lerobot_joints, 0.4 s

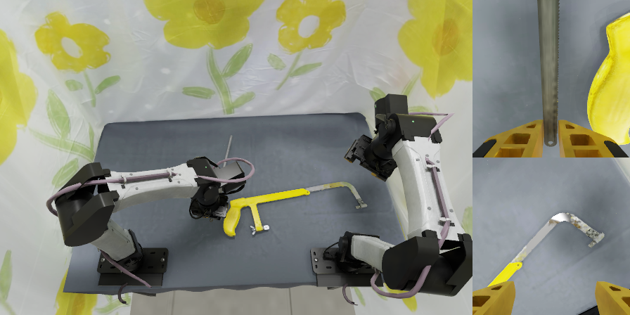R joints -7 68 68 -77 3 29, 216 -340 193, 21 -6 -98, -58 -81 -8, 57. L joints -61 92 58 -57 1 -51, 126 80 60, -2 1 -100, -17 -99 -1, 9. Camera -146 -14 872, 50 2 -87, 0 -100 -2
{"right_j1.pos": -6.7, "right_j2.pos": 68.1, "right_j3.pos": 67.7, "right_j4.pos": -77.5, "right_j5.pos": 2.5, "right_j6.pos": 29.3, "right_grip.pos": 60, "left_j1.pos": -61.0, "left_j2.pos": 92.3, "left_j3.pos": 57.9, "left_j4.pos": -57.0, "left_j5.pos": 0.8, "left_j6.pos": -50.9, "left_grip.pos": 10}

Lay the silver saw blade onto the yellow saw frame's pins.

{"right_j1.pos": -6.5, "right_j2.pos": 66.3, "right_j3.pos": 55.3, "right_j4.pos": -73.1, "right_j5.pos": 2.8, "right_j6.pos": 51.4, "right_grip.pos": 60, "left_j1.pos": -66.5, "left_j2.pos": 101.0, "left_j3.pos": 68.5, "left_j4.pos": -58.3, "left_j5.pos": 1.0, "left_j6.pos": -32.9, "left_grip.pos": 0}
